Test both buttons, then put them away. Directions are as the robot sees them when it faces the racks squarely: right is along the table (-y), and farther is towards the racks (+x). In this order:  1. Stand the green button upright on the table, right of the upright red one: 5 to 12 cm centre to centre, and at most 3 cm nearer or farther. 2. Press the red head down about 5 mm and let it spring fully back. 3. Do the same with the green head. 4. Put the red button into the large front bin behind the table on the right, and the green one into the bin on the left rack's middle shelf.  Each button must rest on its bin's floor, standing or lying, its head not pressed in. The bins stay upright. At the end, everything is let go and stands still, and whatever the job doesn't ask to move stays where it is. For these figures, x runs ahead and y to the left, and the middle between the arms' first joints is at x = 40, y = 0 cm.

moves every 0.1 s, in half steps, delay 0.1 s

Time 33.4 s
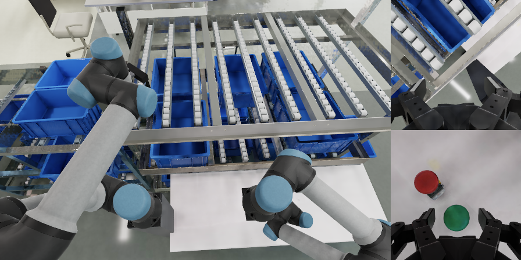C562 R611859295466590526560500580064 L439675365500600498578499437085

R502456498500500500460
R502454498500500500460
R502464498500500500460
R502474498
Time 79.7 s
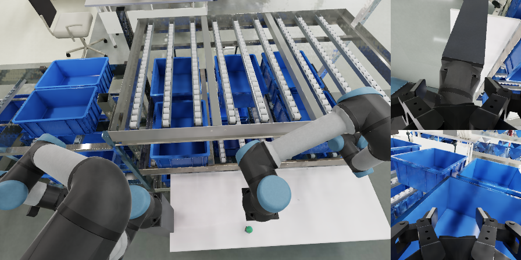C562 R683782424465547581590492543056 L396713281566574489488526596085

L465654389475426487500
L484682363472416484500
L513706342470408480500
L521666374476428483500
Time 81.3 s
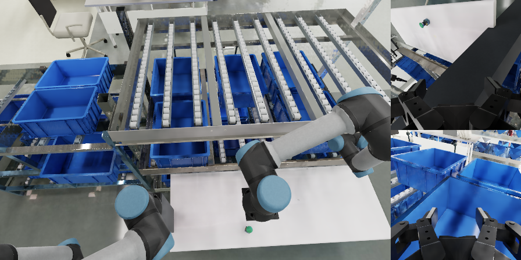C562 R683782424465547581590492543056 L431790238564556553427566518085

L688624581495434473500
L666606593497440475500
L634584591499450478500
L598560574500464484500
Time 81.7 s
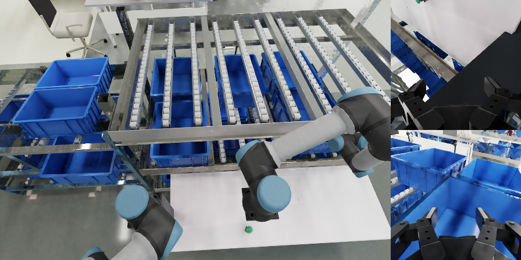C562 R683782424465547581590492543056 L451803245554552566432573499085

L562538552499478490500
L536522533501488494500
L520512519500494496500
L511506509
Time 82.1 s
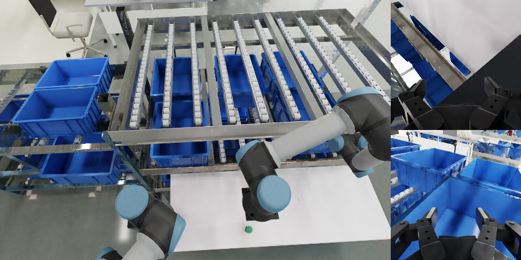C562 R683782424465547581590492543056 L462810253547549573437577489085

L505504505
L504502502
hold
hold
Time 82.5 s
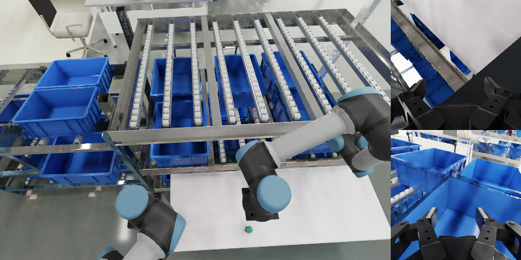C562 R683782424465547581590492543056 L463810254547548574438578488085

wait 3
L501506494498498502500
L506518485492494501500
L514540469484490500500
L526564451474482499500
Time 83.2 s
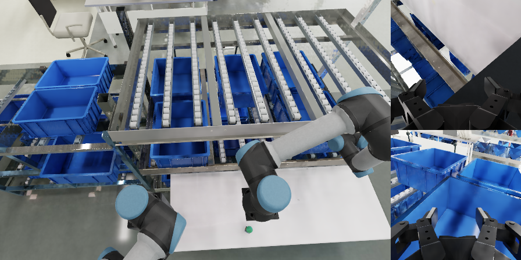C562 R683782424465547581590492543056 L463811254547549574438578488085

L545588431464474498500
L567610411452464494500
L595626397443456489500
L628636389434448482500
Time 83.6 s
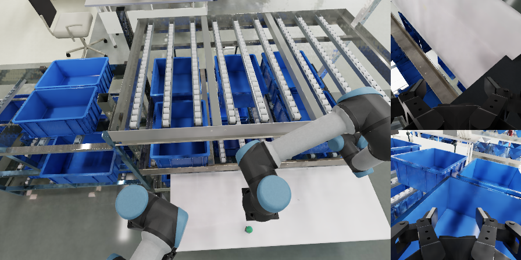C562 R683782424465547581590492543056 L468821246540559570441575470085

L665638387429440473500
L702636397424432465500
L666600425441446471500
L694592445442440463500
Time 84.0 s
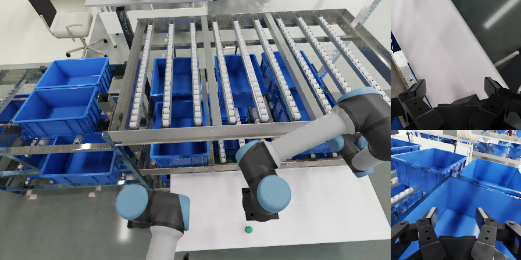C562 R683782424465547581590492543056 L485838232530575559458566438085

L721582470441436457500
L758576497438426446500
L713556508453440456500
L729548540454434448500
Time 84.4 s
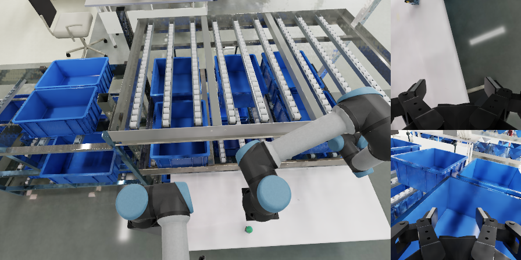C562 R683782424465547581590492543056 L511848227530583547488552415085

L737536575456430444500
L687526569467444454500
L698518598466440450500
L696510626468438446500
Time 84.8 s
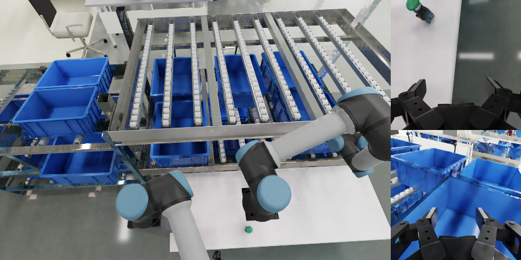C562 R683782424465547581590492543056 L537854233536584541521535409085

L697504655471434442500
L685498671475434443500
L657494672478438447500
L622492654483448456500
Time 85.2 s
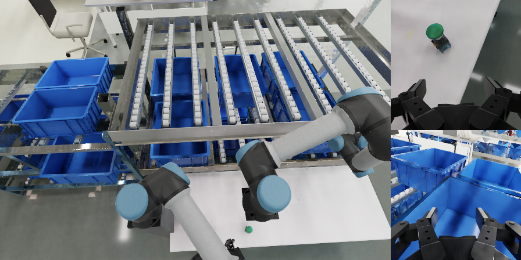C562 R683782424465547581590492543056 L561854249544580541551515415085

L584492619488462466500
L553494581492474479500
L528496548497486488500
L513498524499492494500
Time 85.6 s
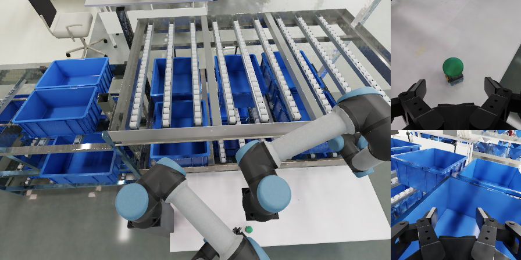C562 R683782424465547581590492543056 L573854264549575545566502425085

L507498511
L503500504
L502500502
hold
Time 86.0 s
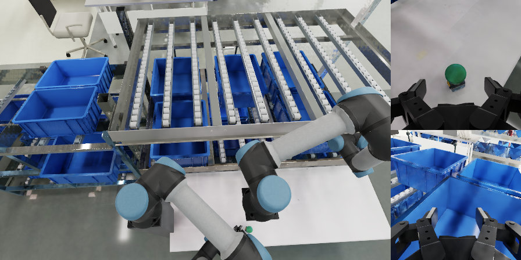C562 R683782424465547581590492543056 L574853266549574546568500427085

hold
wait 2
L505508505500500500479
L513516512500500500479
L520522517500500500479
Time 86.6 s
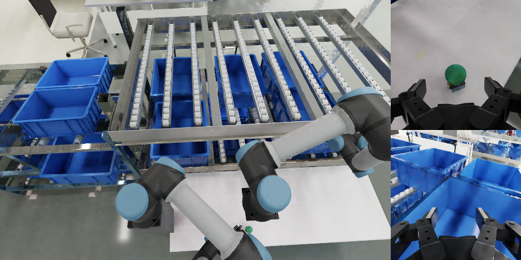C562 R683782424465547581590492543056 L574854266549574546568500427085

L524526519
L524528519500502500492
L522530517
L520528517
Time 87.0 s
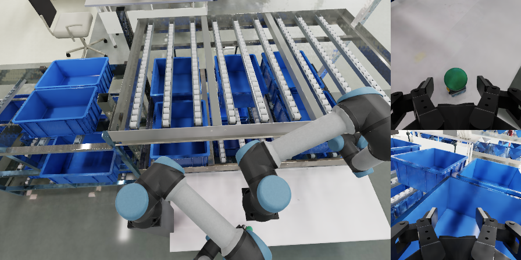C562 R683782424465547581590492543056 L576856268549574546568500427064

L518528514
L516524514
L513520510
L509514507500500500460
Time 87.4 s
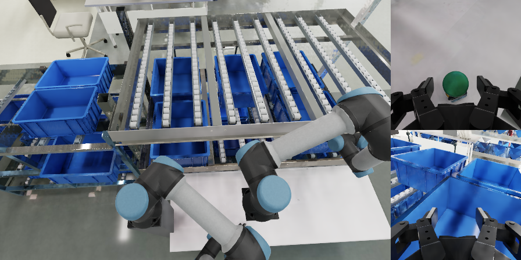C562 R683782424465547581590492543056 L579860271549574546568500427064

L505508505500500500460
L502504502500500500460
L502502500
L500502500500500500460
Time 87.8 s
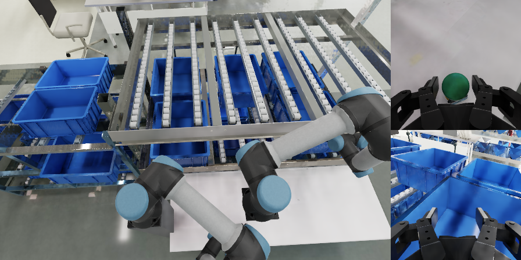C562 R683782424465547581590492543056 L580861271549574546568500427050

L500502500500500500463
L500500500500500500463
L500500500500500500463
L500488500
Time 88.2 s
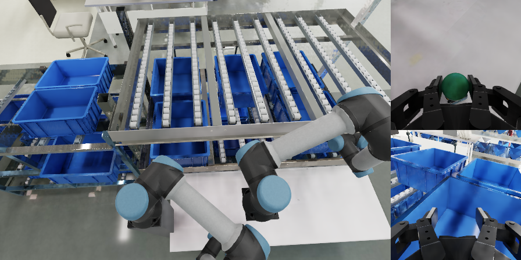C562 R683782424465547581590492543056 L580861271549574546568500427037

L500476500
L500464500
L500454498
L502452496
L504462497
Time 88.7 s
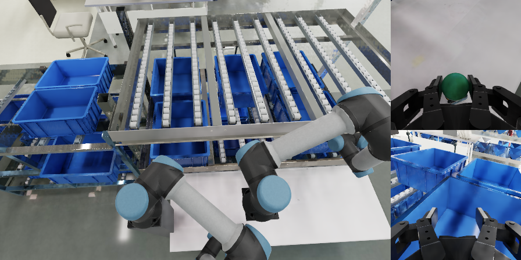C562 R683782424465547581590492543056 L579858272549574546568501427037

L504472497
L504480497
L504486497
L504490497
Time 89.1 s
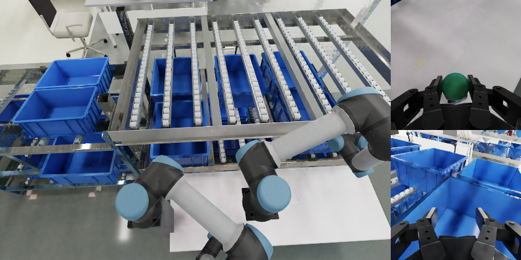C562 R683782424465547581590492543056 L579855272549574546568501427037

L504492497
L504492497
L502494496
L502496498
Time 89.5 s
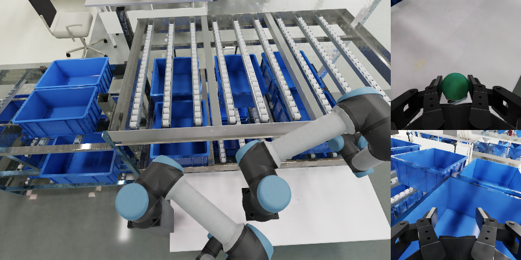C562 R683782424465547581590492543056 L580855272549574546568500427037

hold
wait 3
L495504491500504504490
L482504464501514508490
L463506423504528519490
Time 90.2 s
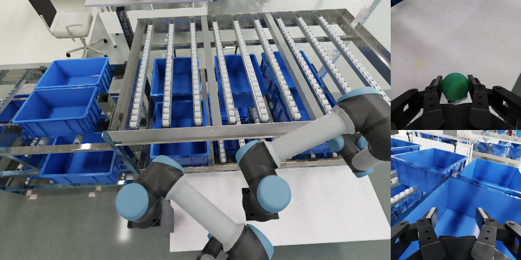C562 R683782424465547581590492543056 L580854271549574545568500426037

L435508373507548527490
L400508327509568539490
L360508290514588548490
L380506328511574540490
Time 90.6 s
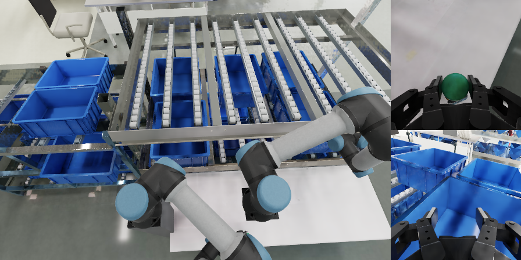C562 R683782424465547581590492543056 L573855258549578539554508416037

L345504314515588546490
L305500309520602551490
L335498347517584542490
L291494342520600549490
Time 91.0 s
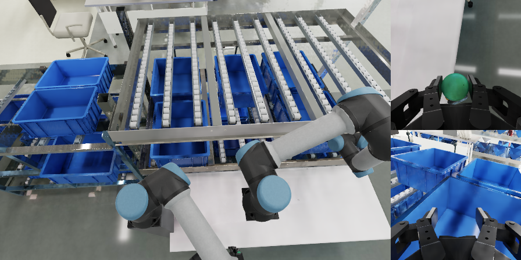C562 R683782424465547581590492543056 L555855235545586526517520404037

L252486349526614553490
L294488385521592543490
L253480394526608548490
L224470416532620552490
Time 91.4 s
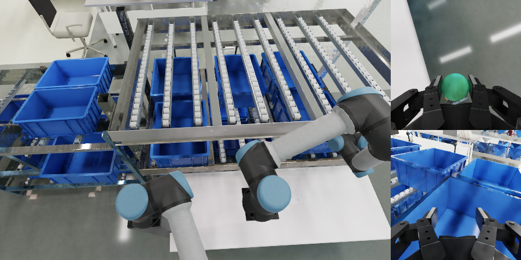C562 R683782424465547581590492543056 L530854217536592517472528408037

L275474441525598541490
L247466461531610546490
L233456490534618548490
L286464500528596538490
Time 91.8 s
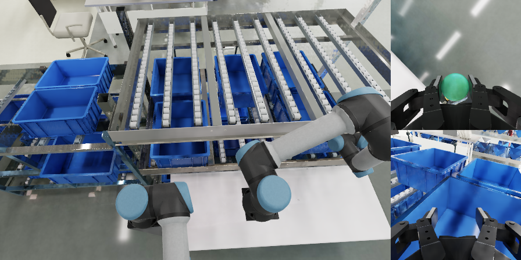C562 R683782424465547581590492543056 L500851208524596514430527434037

L273454525531604542490
L274446549533608542490
L272436571537614545490
L282430588537614543490
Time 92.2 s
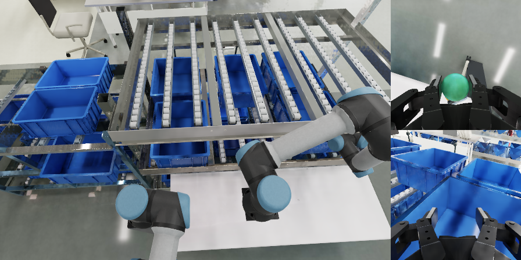C562 R683782424465547581590492543056 L476847208515597517407520469037

L307430600536606539490
L341436598532594534490
L379446588527576527490
L417458569522556521490
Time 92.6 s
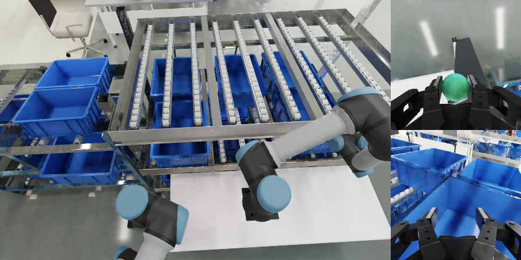C562 R683782424465547581590492543056 L448838220508596527402502520037

L448472546515536512490
L472484529509520507490
L486492516506510503490
L493496509
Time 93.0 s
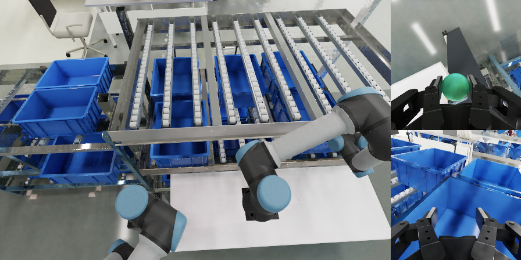C562 R683782424465547581590492543056 L440834226507594532408494538037

L497498506
hold
hold
hold
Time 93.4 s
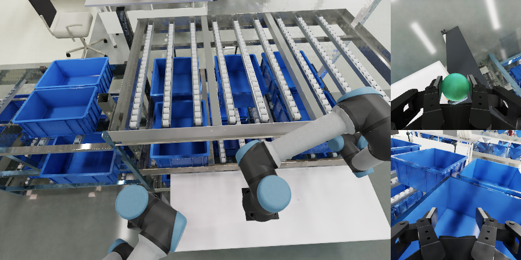C562 R683782424465547581590492543056 L440833227507594533408493539037

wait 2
L490500497498504502490
L463502489497516510490
L420502480498532520490
L366500476496554534490
L307498479496578546490
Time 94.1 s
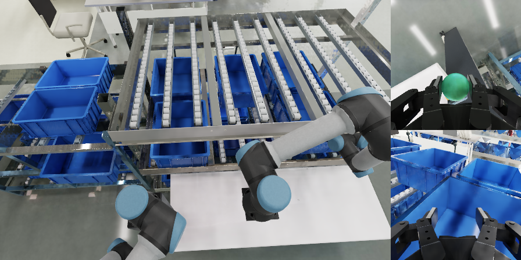C562 R683782424465547581590492543056 L436833226506594533411490544037

L251492492495600560490
L293492499496582550490
L257484525497598558490
L227474560498612566490
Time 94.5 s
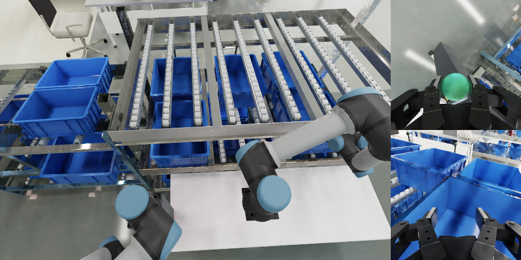C562 R683782424465547581590492543056 L415833224499595531431477569037

L276476556497592554490
L242464598500608564490
L309470582500580548490
L277458630503600559490
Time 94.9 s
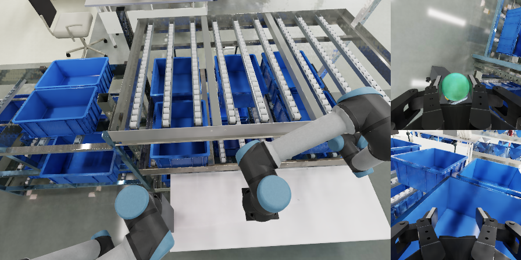C562 R683782424465547581590492543056 L383830232488593534477464591037

L258442682506618569490
L303450660505598557490
L295436709508612567490
L356450662506582551490
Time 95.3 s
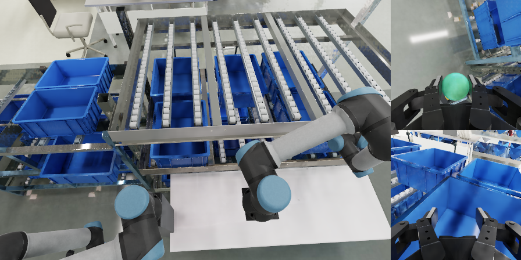C562 R683782424465547581590492543056 L357824249482589542526463589037

L352436708511596560490
L359424747514606566490
L390436706512586554490
L403428734515592558490
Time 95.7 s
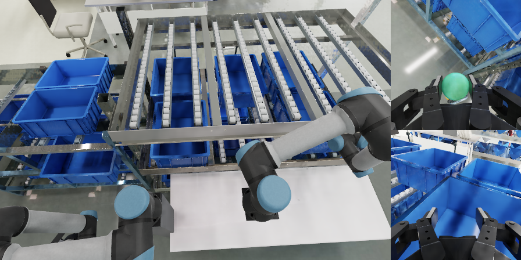C562 R683782424465547581590492543056 L339817273480582554567471569037

L425426741517590556490
L445440689515570544490
L459440688515568544490
L474446664514560538490
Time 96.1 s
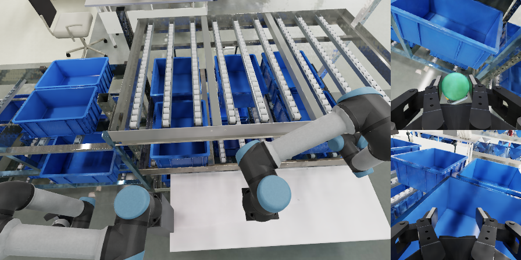C562 R683782424465547581590492543056 L330810297484575564589484542037

L482456635512548532490
L489468593509534523490
L491480557506520515490
L494488532503510508490
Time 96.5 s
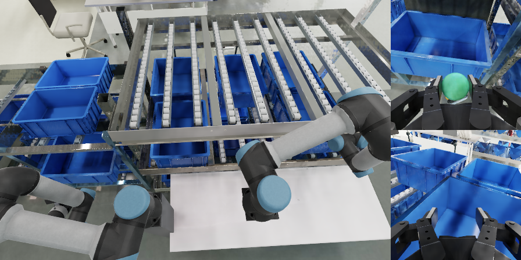C562 R683782424465547581590492543056 L327804316490569571598496518037

L494494515502504504490
L493496507
L494496503
L494498501
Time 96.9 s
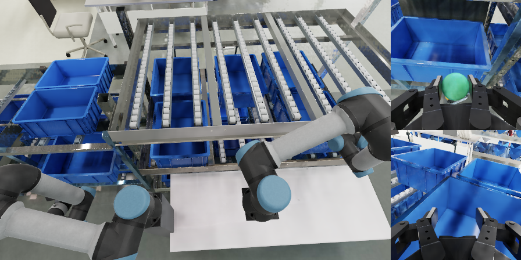C562 R683782424465547581590492543056 L327803319491568572599498515037

L496498500
hold
hold
hold
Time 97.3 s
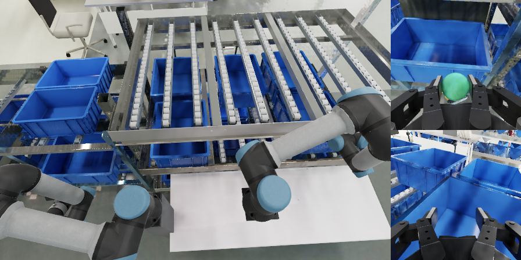C562 R683782424465547581590492543056 L326803319490568572599499515037

hold
L493504507502500500490
L476512531506500503490
L451524571513502506490
L430540614523502507490
L416552659531506508490
L418562696539510507490
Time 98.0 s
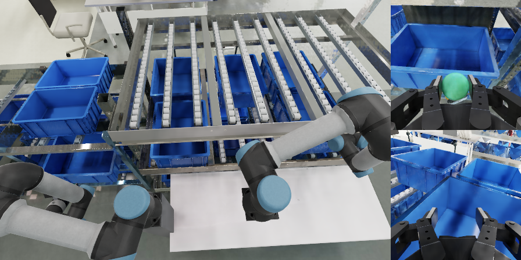C562 R683782424465547581590492543056 L320805326489564576599500514037

L435568720546514506490
L462570733548518504490
L494568731550522502490
L524564714546526500490
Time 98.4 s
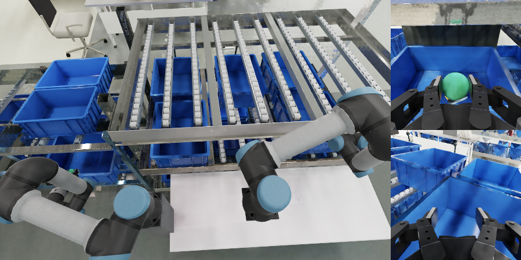C562 R683782424465547581590492543056 L311810348490551585599502511037

L546558689542526499490
L558550652535524496490
L553540609525520497490
L542530570517514496490
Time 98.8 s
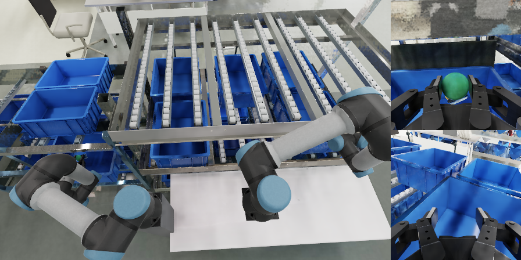C562 R683782424465547581590492543056 L313817375499532595600501500037

L530522538508508497490
L520516519504504498490
L513512508
L510512503
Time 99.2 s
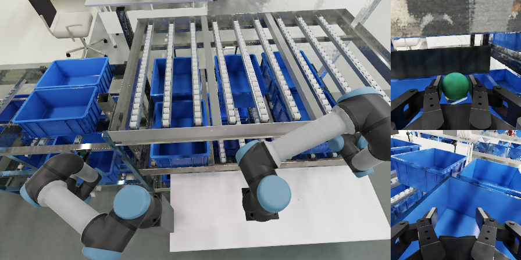C562 R683782424465547581590492543056 L316819382504527596600501496037

L508510499
L506510499
L504508498
L502504498
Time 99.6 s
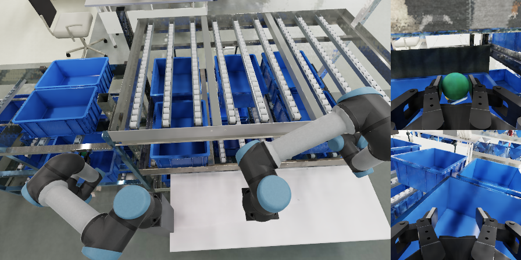C562 R683782424465547581590492543056 L317820382504527596600501496037

hold
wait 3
L494504503498500500490
L480522512490496499490
L463546524480492498490
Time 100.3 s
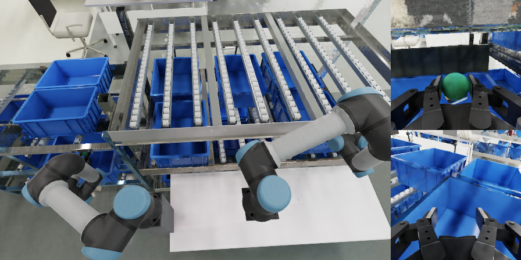C562 R683782424465547581590492543056 L318821382504527596600500496037

L441578535468488496490
L426608543456486497490
L418636545446486497490
L421658541436486498490
